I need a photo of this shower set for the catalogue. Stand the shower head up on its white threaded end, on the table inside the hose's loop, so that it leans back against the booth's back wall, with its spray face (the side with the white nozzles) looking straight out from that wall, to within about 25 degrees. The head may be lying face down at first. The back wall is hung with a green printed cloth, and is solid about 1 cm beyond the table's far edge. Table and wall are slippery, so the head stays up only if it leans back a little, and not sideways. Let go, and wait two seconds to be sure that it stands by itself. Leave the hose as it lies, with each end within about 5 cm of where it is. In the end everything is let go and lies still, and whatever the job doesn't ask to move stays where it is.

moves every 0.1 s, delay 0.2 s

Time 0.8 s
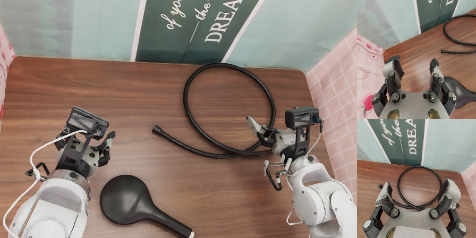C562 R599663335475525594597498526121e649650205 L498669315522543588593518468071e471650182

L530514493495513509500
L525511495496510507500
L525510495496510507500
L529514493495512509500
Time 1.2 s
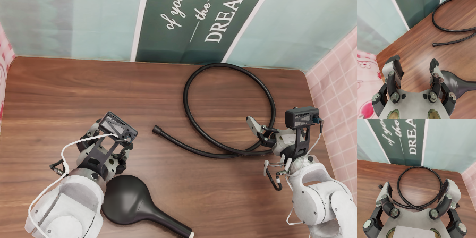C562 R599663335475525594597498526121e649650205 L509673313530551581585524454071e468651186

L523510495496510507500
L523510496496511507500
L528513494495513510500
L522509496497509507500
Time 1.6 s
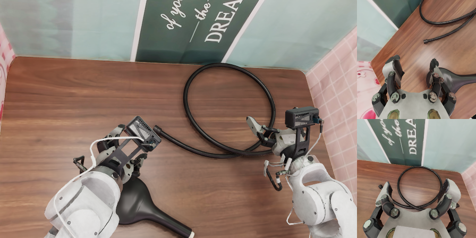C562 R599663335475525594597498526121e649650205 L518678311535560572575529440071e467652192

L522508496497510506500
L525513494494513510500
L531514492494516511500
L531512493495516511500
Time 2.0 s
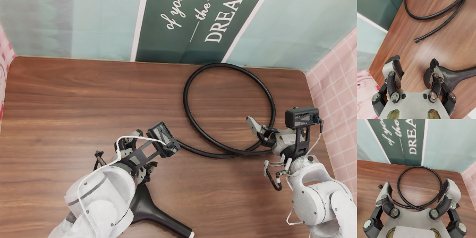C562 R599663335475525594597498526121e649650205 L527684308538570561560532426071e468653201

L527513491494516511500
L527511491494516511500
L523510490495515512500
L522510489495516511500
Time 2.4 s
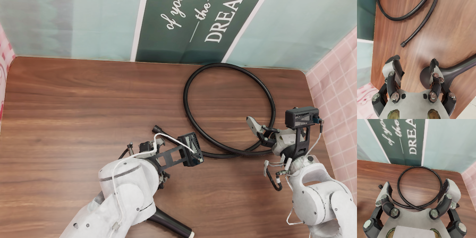C562 R599663335475525594597498526121e649650205 L538689304538581545536532412071e471654212

L519510487494516511500e501494533
L516509487495515512500e498491536
L510508486496516513500
L509508483495517512500
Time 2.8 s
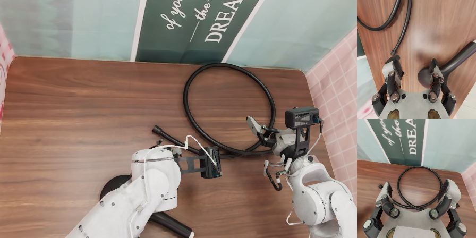C562 R599663335475525594597498526121e649650205 L546694299532590530512527405071e474653223

L506506481495516512500e499489529
L504505479495515512500e489479540
L496504478496516513500
L492504477496517513500
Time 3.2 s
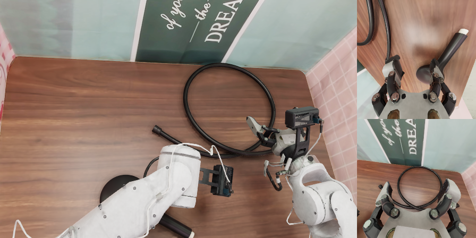C562 R599663335475525594597498526121e649650205 L550697290523596514486518403071e473647236

L488503476496516512500e486463543
L487502479497513510500
L488502483499511508500
L491503485499509505500e496481516
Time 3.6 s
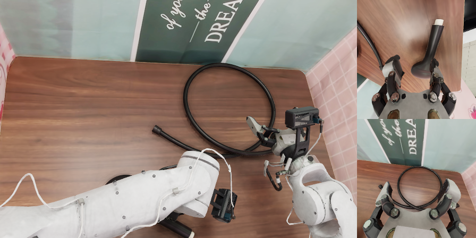C562 R599663335475525594597498526121e649650205 L547698280510599504464507407071e467636250

L492504488499507504500e496482515
L491504492499505504500
L494503493499505503500
L495503493499504502500e498485511
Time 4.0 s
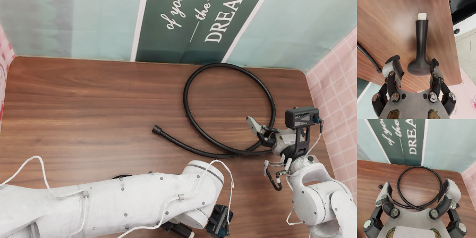C562 R599663335475525594597498526121e649650205 L544700274504600501455502411071e465629256

L496502493499504501500e498481514
L494502496500504502500
L495502495499503502500
L497502495499503501500e501485511
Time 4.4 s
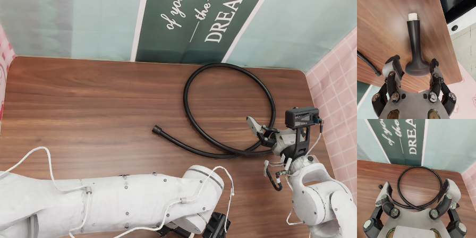C562 R599663335475525594597498526121e649650205 L543701272502600499450500413071e465625260

L498501498e501485511
L498499502
hold
hold
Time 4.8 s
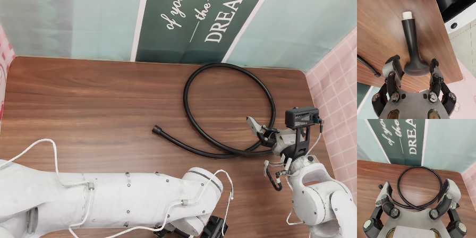C562 R599663335475525594597498526121e649650205 L542701271501600498448499415071e465621262

hold
L501511500
L501520501
L499523501e508498504
L500519500e508494507
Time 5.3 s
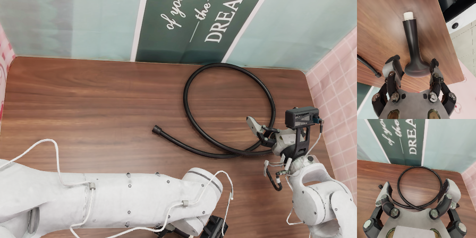C562 R599663335475525594597498526121e649650205 L542704271502600499448500415071e466621262

L498513504
L499510503
L500509502
L500509500
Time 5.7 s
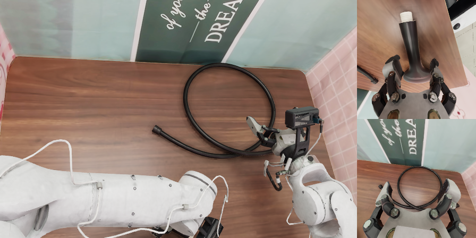C562 R599663335475525594597498526121e649650205 L542710272501600499448499415071e468621263

L499509499e505498503
L500509500e505497503
L499508502
L499505502
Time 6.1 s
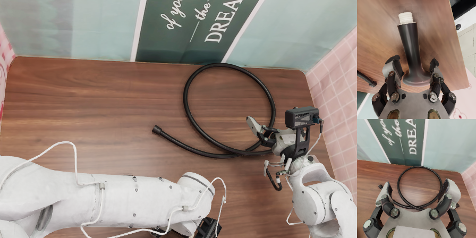C562 R599663335475525594597498526121e649650205 L543714271502600498447499415071e469622263

L499503500
hold
hold
hold
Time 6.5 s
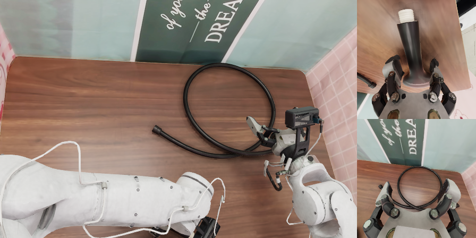C562 R599663335475525594597498526121e649650205 L542715272501600498448499415071e470622264

L500501500500500500460
L500501500500500500460
L500500500500500500460
L500500500500500500460
L500500500500500500461
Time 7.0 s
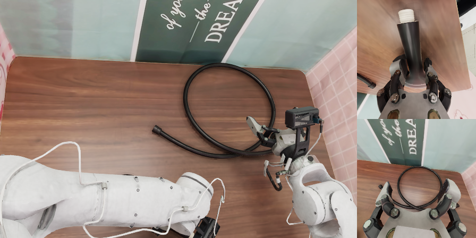C562 R599663335475525594597498526121e649650205 L542715272501600498448499415040e470622264

L500500500500500500461
hold
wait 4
R505500487505500496460 L501490500499499500490
R510501475509501493460 L501481500498498500490
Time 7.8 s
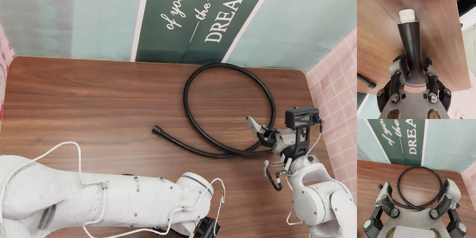C562 R599663335475525594597498526121e650649202 L542715272501600498448499415040e470621264

R513505465510501491460 L505472505497494500490
R513503464512501490471 L506469508496491500490
R510503472509501492483 L506476508497493499490
R509503471509501492493 L509473508495490499490e504479512
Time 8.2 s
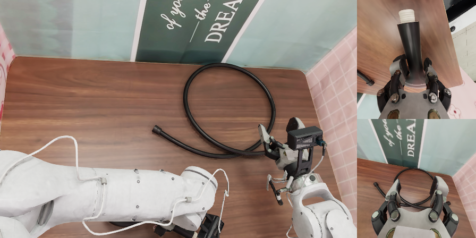C562 R604662325479510597596483523069e652644193 L543707271501600492454493411040e469618266

R512499468512502490500 L510468507491486500490e507473515
R509504475507501492500 L508475512496491500490
R507503478507501493500 L509476513496491500490
R508496476512502491500 L513471509492488500490
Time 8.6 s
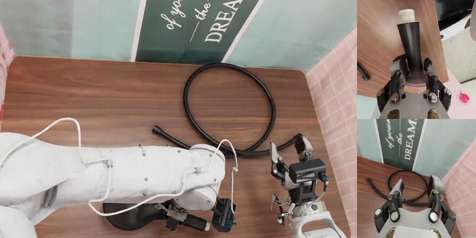C562 R608662314480499598593469518063e653638184 L546696273504599483467485407040e471611269

R507500479508502493500 L514473512495489500490e511474511
R506500482507501493500 L515474512495489500490e513470512
R506495481510501491500 L515471512494488501490
R506499484508501493500 L514475513495490500490
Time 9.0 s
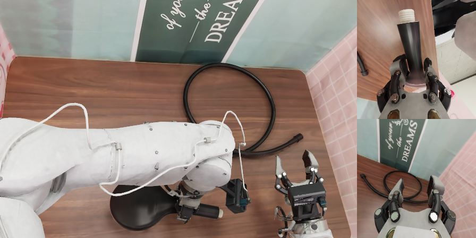C562 R610659306481485597590458511063e652635179 L551687275507596472482474405040e474605272

R505499486508501494500 L517475512494490500490
R505495486510501492500 L520472511493488500490e517475507
R504497487508501493500 L520474511494489499490e516471507
R503497489508502493500 L517475514495489501490
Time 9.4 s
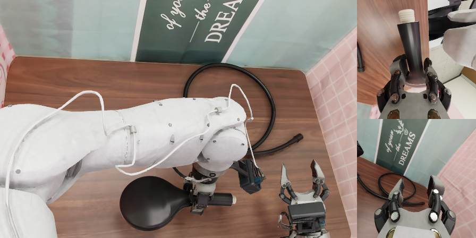C562 R612657300480473594585447503063e651633177 L559676278513592463497463407040e479599275

R503495490509502493500 L519475513493488501490
R503496492508501494500 L521475511494489500490
R502495494508501494500 L522475510494489500490e517483502
R502494494509501493500 L525474509493488500490e520481502
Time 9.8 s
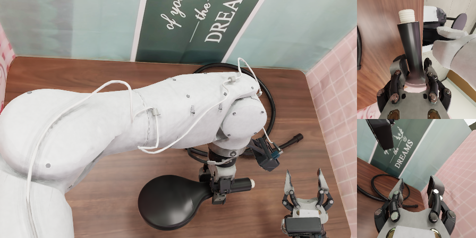C562 R613655296479464591580440495063e649634176 L565667282518588457512455412040e485592277

R501495495507501494500 L521478512495489500490
R501495497507501494500e487507498 L521479510494489500490
R501494498508501494500e484510498 L526476509492487500490
R503495499507502495500 L525479507493489500490e520489499
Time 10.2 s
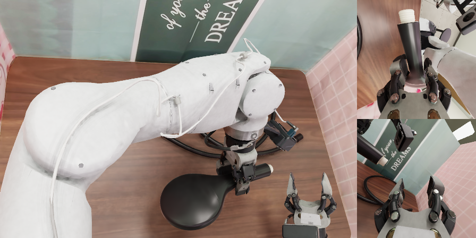C562 R613652293476456586575435487063e647636176 L574659285526584452526446420040e492588277

R502495500507502494500 L525480507493489500490e520489498
R500494500508501494500 L526480509493488501490
R500495501507501495500e485511502 L523482507494489500490
R500496502506501495500e481512501 L524483504494489499490
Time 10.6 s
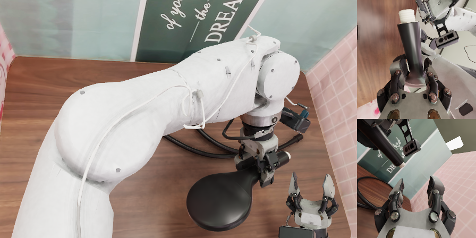C562 R613650293473448581569431479063e643639176 L584650288534578447538437432040e500586277

R501495503506502496500 L525484503493489499490
R501495503506501496500 L525485502493490499490
R500497502504500497500 L515490501495494500490
R500499502503500498500e487507501 L512492500496495500490
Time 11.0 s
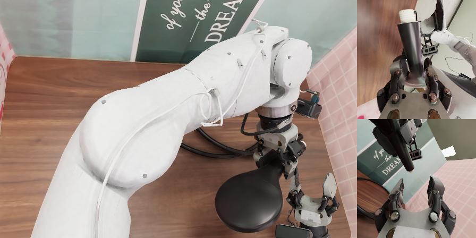C562 R613648293471443577565429472063e638642177 L594645290543573447547431444040e505587276

R500498502503501498500e484508501 L513493500496495499490e507495498
R502498502503502498500 L513493500496495499490e507495498
R501498502 L508496502499496501490
R500499502502500499500 L507495501498496500490
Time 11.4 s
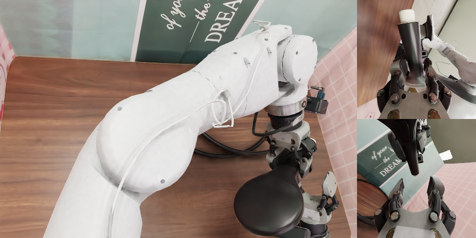C562 R612647294470441575563429469063e635645178 L598643290547569445550428452040e509587275

R500499501e489505501 L508494500498497500490
R500499501502500498500e487505501 L508494500498497500490
R501498501 L508494499498497499490
R502499502 L507495500498497499490
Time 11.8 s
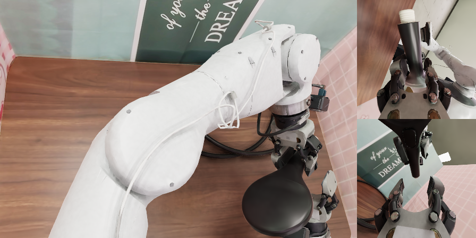C562 R612647294468440573562428467063e633646178 L601641290549568446553427456040e511586274

L504497500
L502498500
L501498499
L501497499
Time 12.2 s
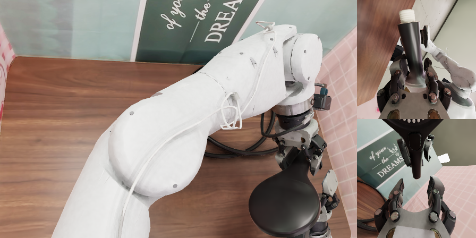C562 R612647294468439573561428467063e632646179 L602641290551568446554427458040e511587274

L501497499
hold
hold
hold
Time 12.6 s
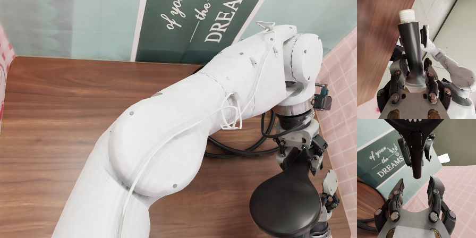C562 R612647295468439573561428467063e632647180 L603640290551567446553426459040e511587274

R494488513502500498500
R489477527502499497500
R488473527503498498500
R490478520503498498500
R494488510
R497494503
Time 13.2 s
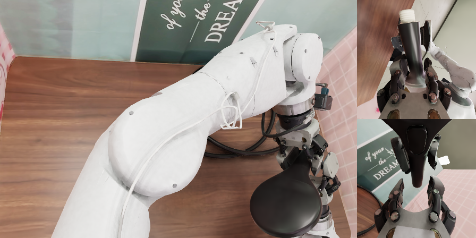C562 R609639304466439571559427466063e633649184 L603640290551567446553426459040e511587274

R498499500
R498500500
R498500500
R498500500
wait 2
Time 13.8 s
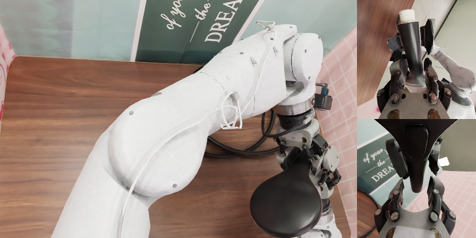C562 R608638305465438571559427465063e633650185 L603640290551567446553426459040e511587274

R500500500500500500460
R500500500500500500460
R500500500500500500460
R499500500500499500467
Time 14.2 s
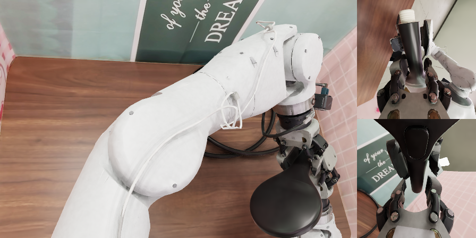C562 R608638305465438570559427465033e633650185 L602640290551567446554426459040e511587274

R500500500500500500468
R500500500500500500468
hold
hold
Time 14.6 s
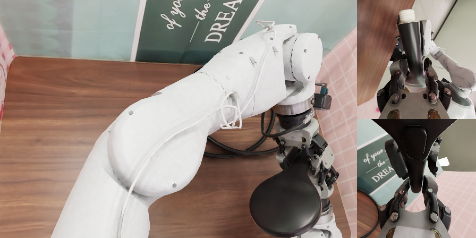C562 R608638305465438570559427465033e633650185 L602640290551567446554426459040e511586274

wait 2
R500501499 L500500500500500500540
L500499501500500500540
R501503498 L496496505500500500540
R502503497499500501490 L491494509501500500527
R503508501495501505490 L485488518501497499513
R503512505491501507490 L479484524501495499505
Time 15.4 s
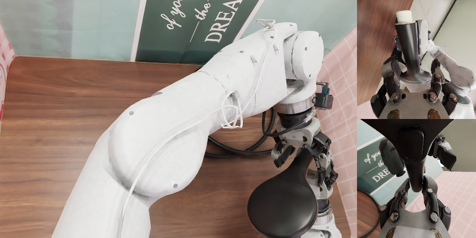C562 R608639304464439571559427466032e633650185 L602638291551567446553426459085e510586275

R501512506491501508490 L478485526502495499500
R500513511490501509490 L477487525502494499500
R499515517488502511490 L476489526502493498500
R499509513491501508490 L482493520502495498500
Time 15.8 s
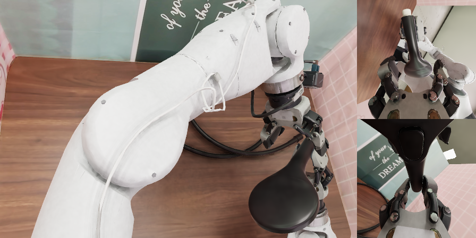C562 R609645308471447580566429476032e632650183 L594632300556566451554425461090e503583276

R498508516492501508490 L482494519502495498500
R498513524489502509490 L479494522502494498500
R497511520492501508490 L479495522501494499500
R497510521492501508490 L480496521501495499500
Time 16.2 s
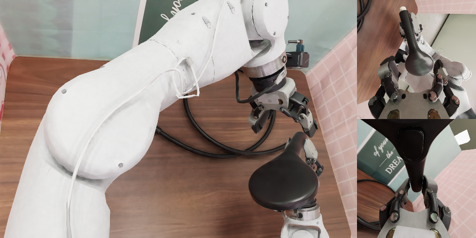C562 R608652315479458588573433486032e629651185 L585629308562565457554424463090e495581277

R497516528489502509490 L479496522502495498500
R496512526491501508490 L478497524502494498500
R496511526492501508490 L479498522501494499500
R497515530491501508490 L479499522501495499500e490495499
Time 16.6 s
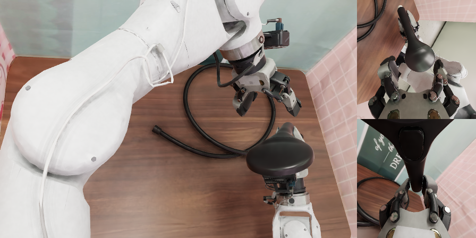C562 R606658325484469594580440494032e626654190 L577626316567564463555424466090e489580277

R495515531491501508490 L478499524502494498500e490496499
R495514531492502508490 L477501524502494500500
R495514532492502509490 L477500522502494499500
R495515533491501509490e495508528 L478501522502494499500
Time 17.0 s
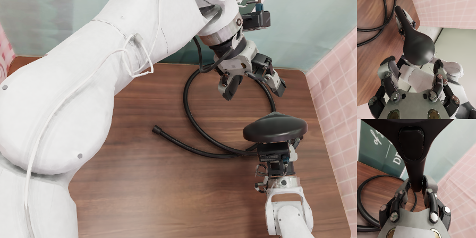C562 R604665336489482598585448500032e623658198 L570625324571563469555423468090e485579277

R497507522495501505490e500505519 L484502515501496499500
R496507522495500504490 L486503514500497499500
R496514527492501507490 L484503516500496499500
R496515532491501508490 L480502520501494499500
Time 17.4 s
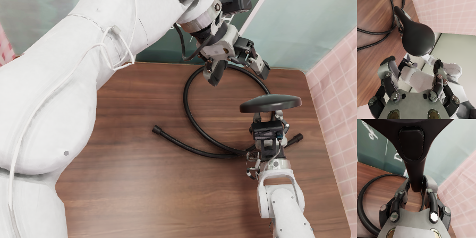C562 R602672346491492599590456505032e620660207 L564624330574562474554422469090e482580276

R496507523495501506490 L485502514501496499500
R497508523495501505490 L486502514501496499500
R496515528493501507490 L485502515501495499500
R496516533491501508490 L481502518501494499500
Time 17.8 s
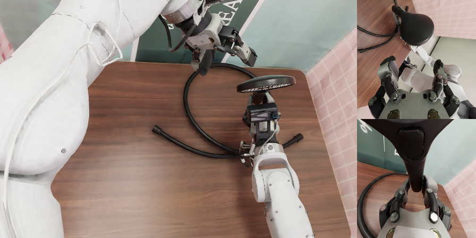C562 R600678356493503600593464508032e617662216 L558624336577561479554421471090e480581276

R498508523495501506490 L486502513500496499500
R500507523495502506490 L487503512500496499500
R498515527492502507490 L486503514501495499500
R497517532491502508490 L483502516501494499500
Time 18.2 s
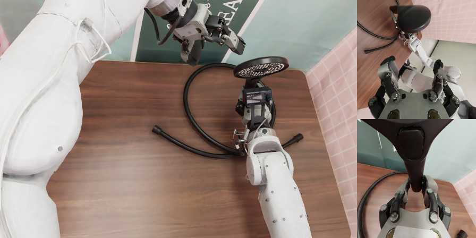C562 R598685365493514599596473510032e613662226 L553623341579559484554420473090e479582276

R499507521495501505490 L488502511501496499500
R500508521494501506490 L490502510501496499500
R499514524492502507490 L489503511501495499500
R499514526492502507490 L487503511501495499500
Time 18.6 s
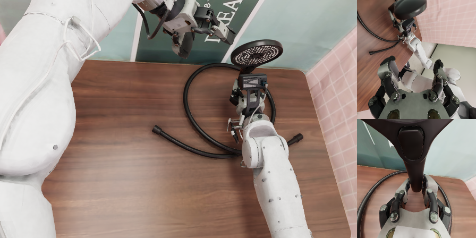C562 R596692374493525596598483512032e610660236 L548623345581558490554420475090e477582276

R499507519495501505490 L490503507500497499500
R501506515496501505490 L493502505500498499500
R500507513496501505490 L494502505500497499500
R500506512496501504490 L494503505501497500500
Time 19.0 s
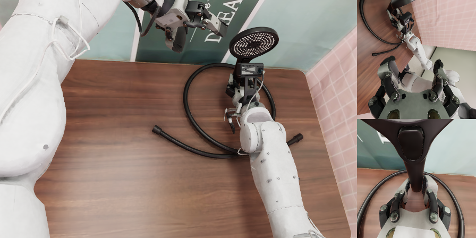C562 R595698382492535593599491512032e608657245 L545623349583556495554419477090e475583275

R500504511497501503490 L494503504500498500500
R501503509498501503490 L495503502500498500500
R500502508498501503490 L496503503e496496499
R500502507498501503490 L496503502e497495499
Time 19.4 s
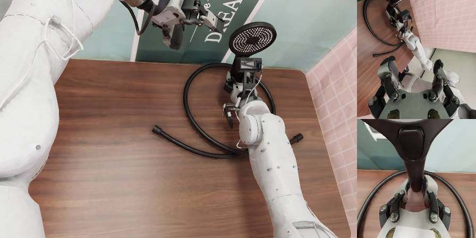C562 R595701385491540591599496511032e607654251 L543622350584555498553418477090e474583275

R500501507498501503490 L495505503501498502500
R501502507498500503490 L495503503
R501500506 L495503501
R502497504 L496503501
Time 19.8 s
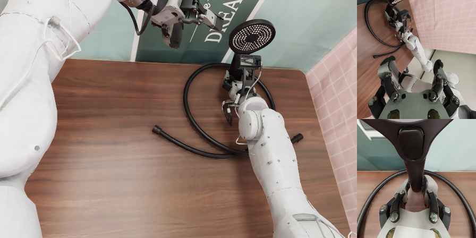C562 R594703387490543590599500511032e606653254 L543622351584554500553418478090e473582275

R503496502 L498503500
R503496502 L498503500
R503497502 L498503500
R503497502 L498502501
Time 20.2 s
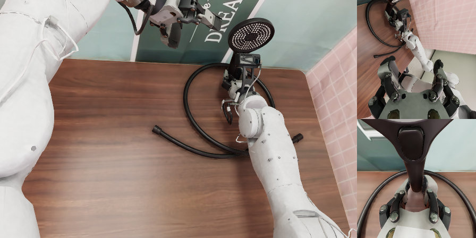C562 R594703387490543590599500511032e606652255 L542623351584555500553418478090e473582275

R502497501
R501498501
hold
hold
